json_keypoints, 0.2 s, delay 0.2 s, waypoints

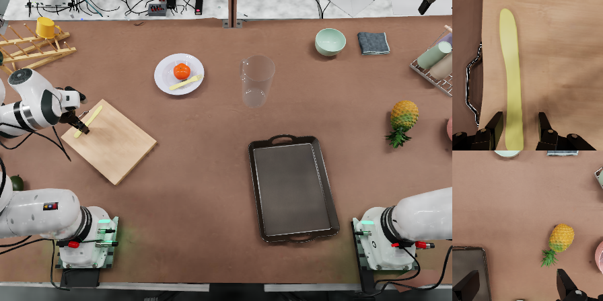R 520 -545 477, -10 1 -99, 8 -100 -2, 89. L 389 628 33, -1 -1 -100, -54 -84 1, 45. Camera -89 14 1026, 36 2 -93, 0 -100 -2
{"right": {"points": [532.4, -545.8, 596.9, 515.9, -490.1, 478.5, 524.7, -598.9, 476.4]}, "left": {"points": [389.9, 629.3, 153.0, 371.6, 601.1, 33.4, 406.8, 655.4, 32.7]}}

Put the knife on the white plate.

{"right": {"points": [532.4, -545.8, 596.9, 515.8, -490.1, 478.5, 524.7, -599.0, 476.4]}, "left": {"points": [396.8, 633.0, 136.1, 378.8, 605.5, 16.2, 414.7, 659.7, 16.1]}}
